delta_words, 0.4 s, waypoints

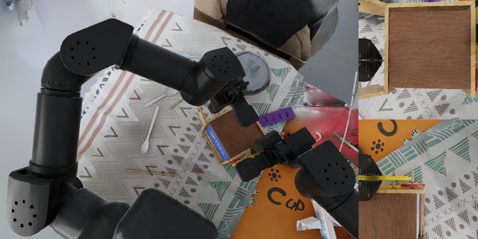R 245 874 82, 0 100 0, -49 0 87, 7. L 122 882 232, 0 100 1, -87 1 -48, 0. Camera 1035, 0 98 21, 100 0 0

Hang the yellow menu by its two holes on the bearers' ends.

R up 1 tipaway 0 close 2 L left 2 away 2 tipaway 0
